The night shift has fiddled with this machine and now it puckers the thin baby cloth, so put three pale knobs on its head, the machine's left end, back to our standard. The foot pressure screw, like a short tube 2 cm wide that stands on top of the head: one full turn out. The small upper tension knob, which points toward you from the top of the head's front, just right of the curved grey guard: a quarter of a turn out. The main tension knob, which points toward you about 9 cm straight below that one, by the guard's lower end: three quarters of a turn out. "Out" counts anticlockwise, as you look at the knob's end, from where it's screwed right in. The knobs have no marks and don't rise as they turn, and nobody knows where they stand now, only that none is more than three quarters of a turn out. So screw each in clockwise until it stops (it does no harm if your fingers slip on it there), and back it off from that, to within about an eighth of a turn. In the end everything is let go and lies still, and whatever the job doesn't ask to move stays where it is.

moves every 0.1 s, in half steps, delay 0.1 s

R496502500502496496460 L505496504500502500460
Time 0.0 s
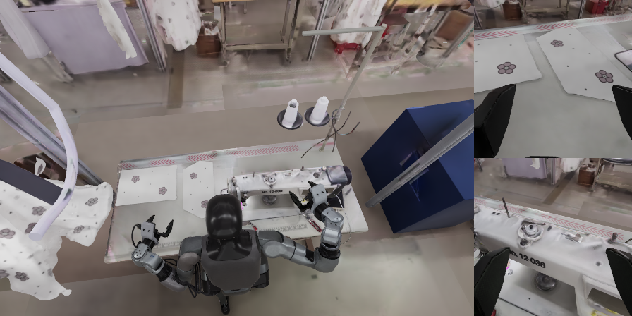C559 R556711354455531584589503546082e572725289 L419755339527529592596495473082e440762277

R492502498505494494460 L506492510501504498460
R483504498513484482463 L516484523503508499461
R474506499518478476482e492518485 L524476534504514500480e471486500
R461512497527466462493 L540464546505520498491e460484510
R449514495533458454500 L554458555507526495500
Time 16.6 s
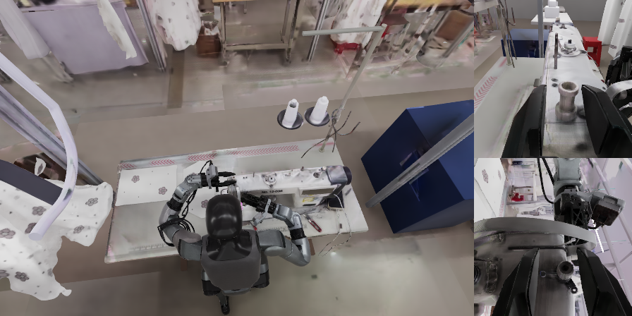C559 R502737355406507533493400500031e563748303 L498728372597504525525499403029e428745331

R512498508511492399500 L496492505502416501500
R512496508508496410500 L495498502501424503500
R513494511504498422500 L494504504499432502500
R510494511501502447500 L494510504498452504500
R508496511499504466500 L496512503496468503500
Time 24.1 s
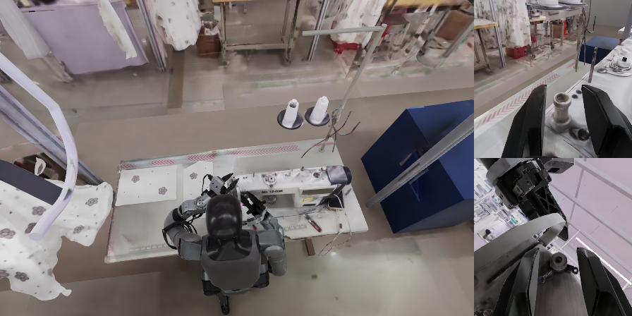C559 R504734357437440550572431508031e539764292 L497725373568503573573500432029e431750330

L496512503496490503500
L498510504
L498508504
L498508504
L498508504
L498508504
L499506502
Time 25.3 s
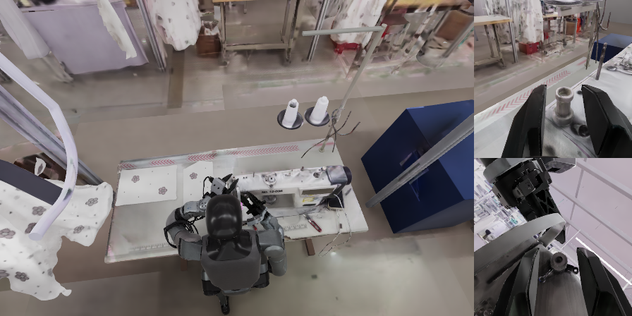C559 R504734357436441549571430508021e541763293 L497727373565505575576500434023e431750331

R498502499507496468488 L499498502502526501488
R496502498510496452500 L501498498502538501494
R496504498511492430500 L502498496502554501494
R496504498512492419500 L502498496500564500494
R496506498514490411504 L502498496501572498504
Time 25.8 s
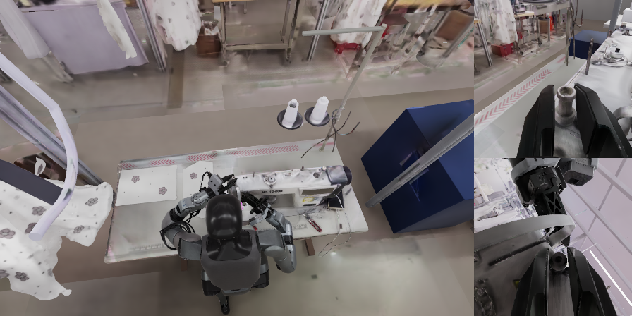C559 R503735357416466542540408505014e552758297 L497727372585505552552500415017e428748329

R498506499513490409500 L502498496501574498500
R498506499512488406500 L500498496501574498500
R500506500509488407500 L500498496500574500500
R503504499508490409500 L498500495500574500500
R503504499508490410500 L496500494500572500500
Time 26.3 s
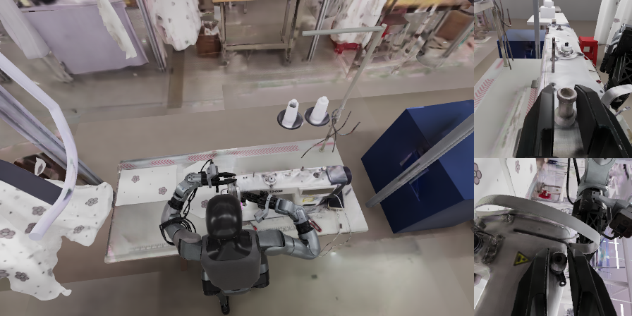C559 R503737356410528533469405496014e569740307 L498727371600505498498499400017e431742335

R503502499503494424500 L496500494503562499500
R505502498502496436500 L495502496502552501500
R503500499497498461500 L495502496502536501500
R501500498497498474500 L495500497500524500500
R501498498496500489500 L495500497502512501500
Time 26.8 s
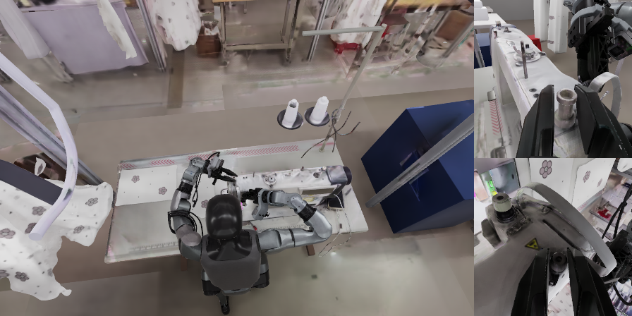C559 R504738356431565530430429492014e573719316 L498727370593504462462499407017e439736344

L496500500
hold
hold
hold
hold
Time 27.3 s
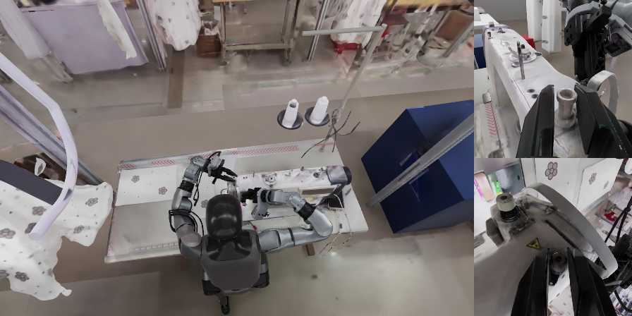C559 R504738356432567530429430493014e573716317 L498727369592504460460500408017e440735345

hold
hold
hold
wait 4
R500498500501498498522 L497498501500494500500
R500498500501498498522 L497498501500490500500
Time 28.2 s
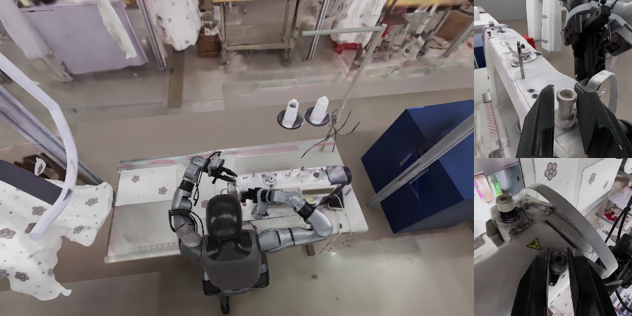C559 R504738354431567527429430492020e573716317 L498727370592505461461500408017e439735344

R502496510503504499514 L498498504500478500500
R501492512503504504500 L498498504499470497500
R504492506505504504500 L498498504499456497500
R507492499505502504500 L497498505500446500500
R514494485505504504500 L497498505499438502500
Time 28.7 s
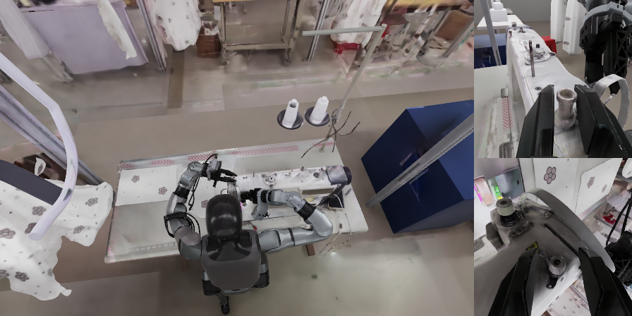C559 R504738355430566529430428494034e573719315 L498727370599503485485501401017e433740338

R519494474505504504500 L497498505499436502500
R523504467506504510500 L497498505499434502500
R525516466509504509500 L496496505499434502500
R524536474509504509500 L494498504499434502500
R521550484511506505500 L494498504500434500500
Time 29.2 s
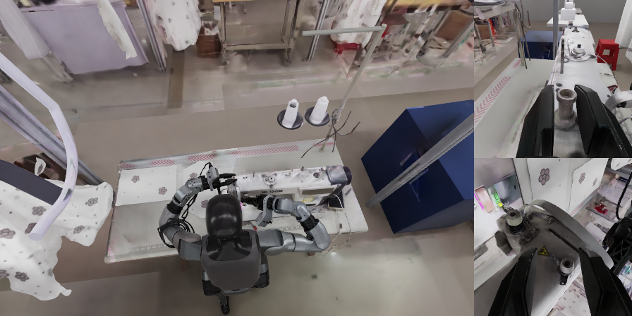C559 R509739349425557534438422496034e572733307 L498727372594504533533501406017e427746330

R513558495508504506500 L495498502500436500500
R507562499507504508500 L495498502500438500500
R503560504504502506500 L496500500498448499500
R500556504502502505500 L494500499498456499500
R498542504 L496500498500470500500
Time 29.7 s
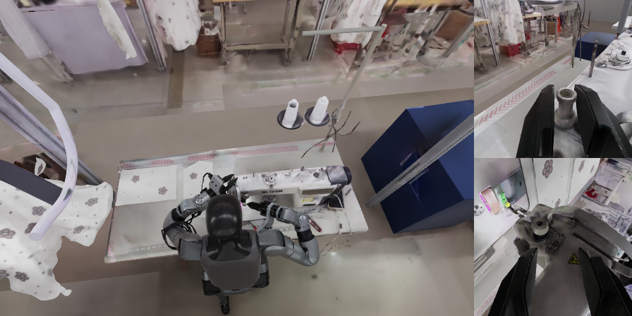C559 R511750351423548541445417494034e566747299 L497727373572505570570500428017e430750330

R497530501500500500500 L496500498500480500500
R497518496 L497498496500490500500
R496510494 L499498497
R495508493 L499498497
R495506493 L499498497
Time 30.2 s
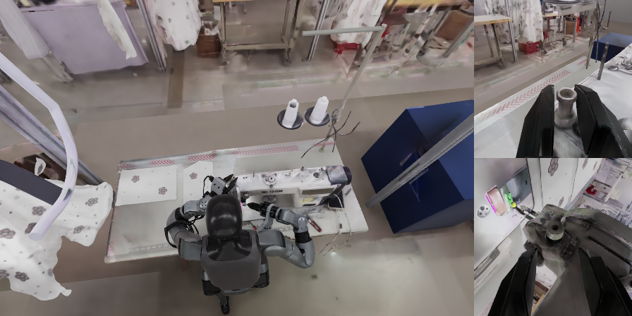C559 R511753352423547542446416494034e563750298 L497727373566505575575500434017e433751331

R495506493 L499498497
R495504493 L499498497
R496504494 L499498497
R498502495 L499498497
R499502497 L499498497
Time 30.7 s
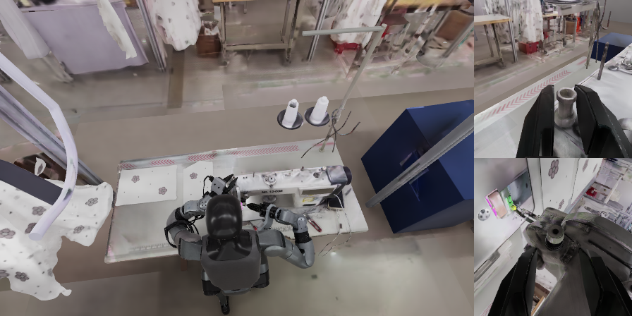C559 R511753351422548541445416494034e563750297 L497727373566505575575500434017e433751331

L499498497
L500498496
L499498497
L499498497
R499500502 L499498497501500498514
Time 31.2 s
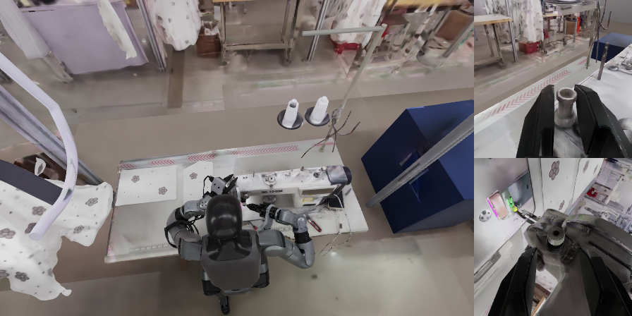C559 R510754351422548541445417494034e563751297 L497727373565505575576500434017e433751331

R499502502 L500498496501500498513
R496504505 L499498497501500498510
R493504505
R489506508 L500498500501510498500
R488508512 L501498498500520500500
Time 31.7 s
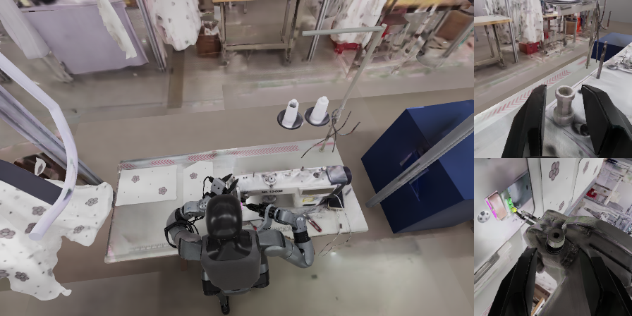C559 R509754351422548541445417494034e562751298 L497727372567505574574501433029e432750331

R486510511 L499498502500542500500
R486512511 L500498500500562500500
R486512511 L500498500501582498500
R486512511 L499494497502592496500
R486512511 L497496496501596498500
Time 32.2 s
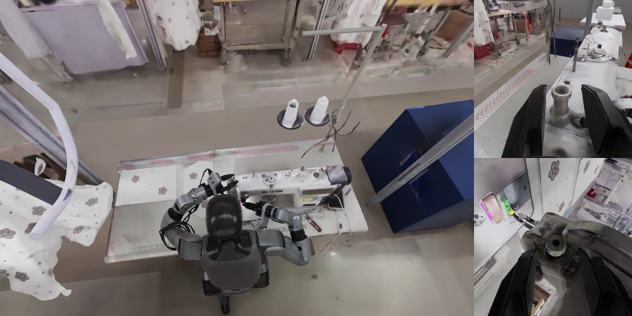C559 R506756353422548541445417493034e560754301 L498726371594504534534499406029e429747331

R487512509 L495504496502596501500
R488510507 L495508496499590502500
R489508508 L495512496499586502500
R493506505 L495514497498562504500
R496504505 L494514499498542504500
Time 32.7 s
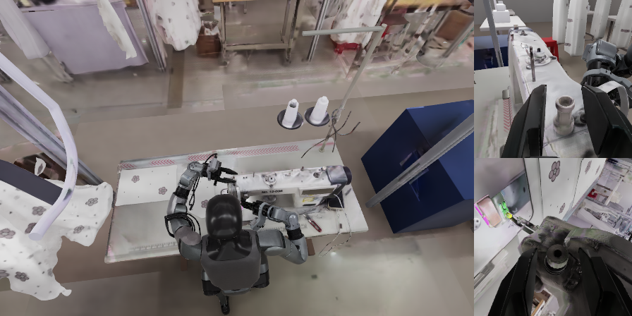C559 R503758355422548541445417494034e559756302 L498726370595503469469500405029e436738341

R496502503 L492510498501520503500
L496502498502510501500
L500496496
L502492496
L501490498
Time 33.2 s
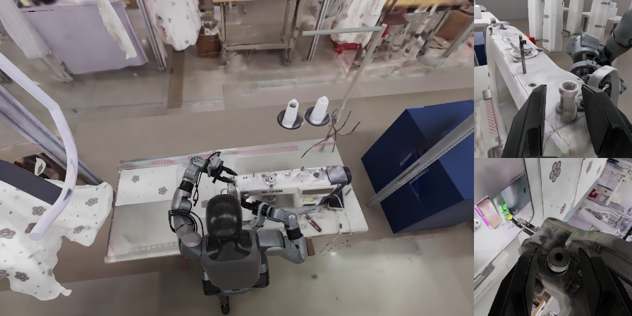C559 R503759355423548541445417494034e558756303 L497728370592504461461498408029e440735344

L501490498
L499492497
L499496497
hold
hold
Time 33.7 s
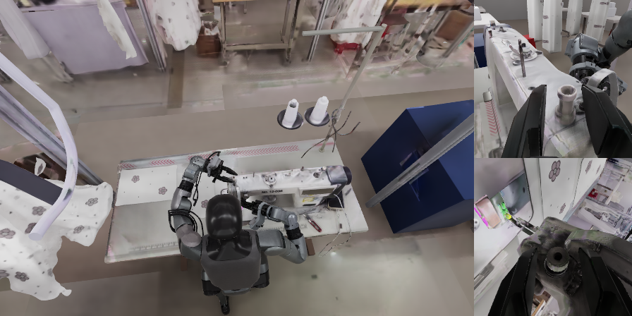C559 R503758355422548541445417494034e558756303 L497727370592504461461499408029e440734344

hold
hold
R502500501500500504478 L500500500500494500481
R502502501500500509478 L500500500500490500481
R502502501499502520487 L501500503500478500488
R500500500501504529494 L501500503498472499494
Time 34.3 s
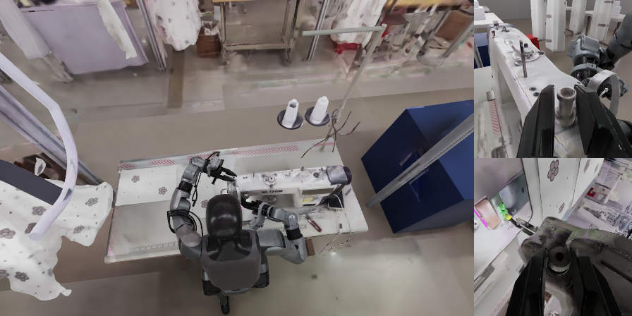C559 R503759355420544541450414495019e556757301 L497727370594505466466500406017e437736342

R500498500500508542494 L501500503498458499494
R500498500500510551494 L500500504498446499494
R498498499499512557504 L500500504500438500504
R498498499497514561500 L500500504499436502500
R498498499495514562500 L499500506499434502500
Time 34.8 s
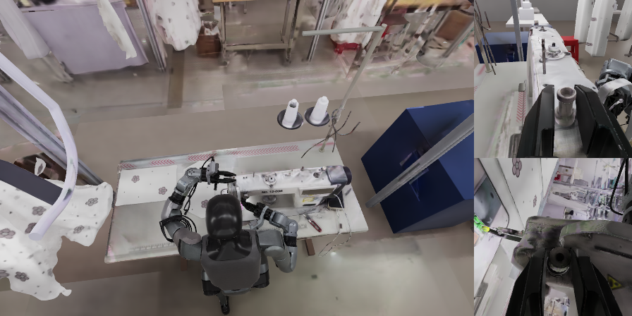C559 R503758355413511549487401499019e545762294 L498727371600504504504500400017e429741334

R498496499495512562500 L497500505499434502500
R500496500492512563500 L497500505500434500500
R500496500491512565500e461502484 L496500505500434500500
R500498500493508541500e488496483 L496500503500456500500e501514489
R498498499498504519500e509494486 L497500501500478500500e500506496
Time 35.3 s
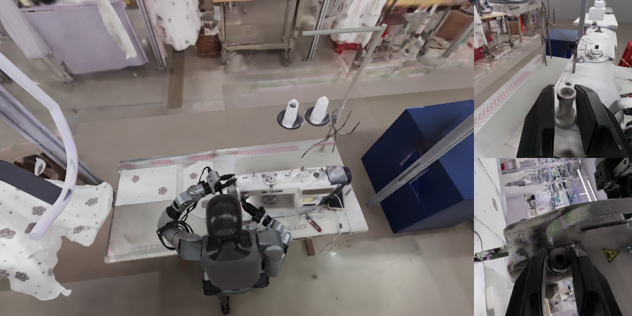C559 R503757356422476557532405503019e534764290 L497727372587505549549501413017e426746328

R498496499495504524500 L496502503499474497500
R498496499496504522500e498496490 L496502503499478497500e505508498
R500498500496504518500e504496491 L497500501499486497500e504506500
Re515494492 Le501502498
R499496502496504522500 L496502503498476499500
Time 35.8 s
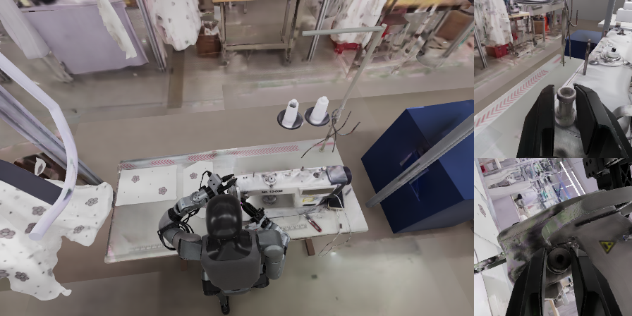C559 R503756356426469559542409505018e534764288 L497727373581505558558501419017e427747328

R499496502496504522500e497498492 L496500503500478500500e511508505
R502496501492506530500 L496502503500472500500
R500496500496504518500e502496492 L496500503500482500500e509506504
R502494501493506523500 L496500503501476498500
R502496501497504516500e501496494 L496500503501484498500e511504505
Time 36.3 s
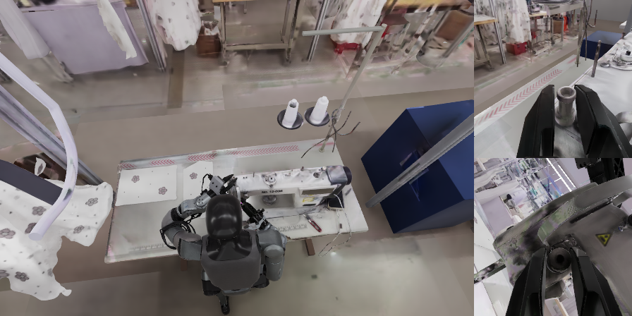C559 R503756356432461563554416506018e534763287 L497727373571505571571501429017e429748330

R502494501497504516500 L497500501501486498500
R502496501498504514500 L496500503499488497500
R502496501497504512500 L497500501499492497500
R502496501498502508500
R502496501
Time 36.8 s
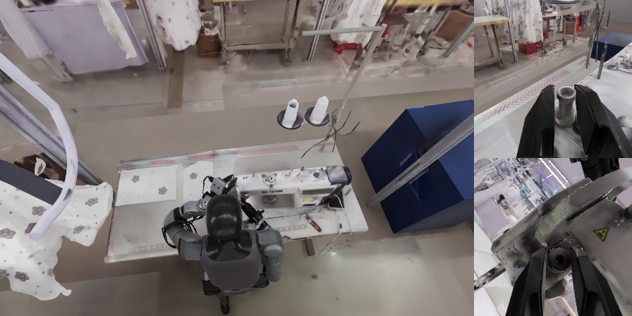C559 R503756356437458565560421507018e534763287 L497727373566505575575501434017e431749331

R502496501
R502496501
R502496501
R502496501
R502496501
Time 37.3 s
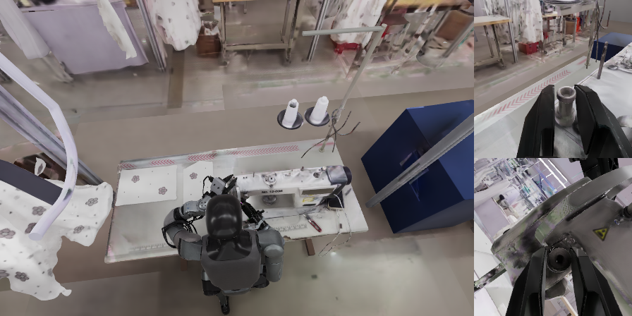C559 R503756356437457565561421508018e534763287 L497727373566505575575501434017e431749331

R502496501
R502496501
hold
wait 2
R500496500502500501517 L499500502499498497514
R500498500502500501517 L499500502499498497514
